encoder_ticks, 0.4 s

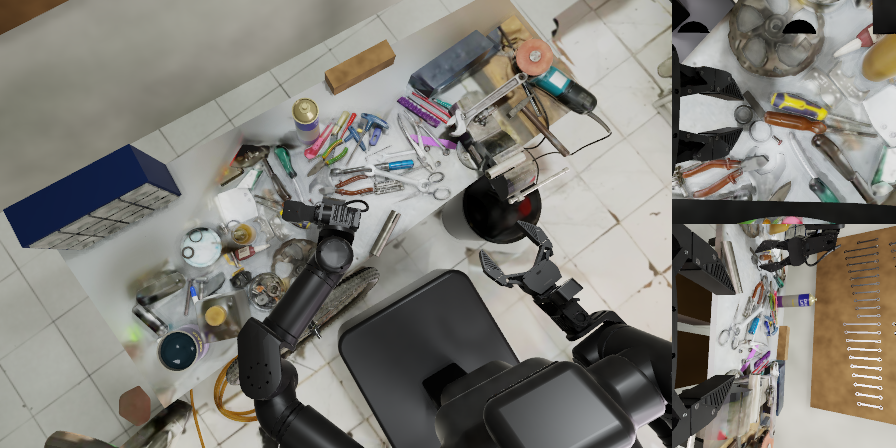R joints 74 -10 -6 -145 -7 -9 3, 268 -241 155, 95 13 -28, 15 -99 3, 108. L joints -74 30 -91 -92 162 -26 78, 498 87 38, 2 0 -100, 77 -64 1, 42. Camera 397 134 1110, 8 -5 -100, -49 -87 0
2894,1937,1979,399,1971,1942,2078,108,1210,2395,1008,1003,3896,1757,2937,42

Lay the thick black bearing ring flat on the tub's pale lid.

2894,1937,1979,399,1971,1942,2078,108,1216,2389,1005,1013,3894,1759,2930,42
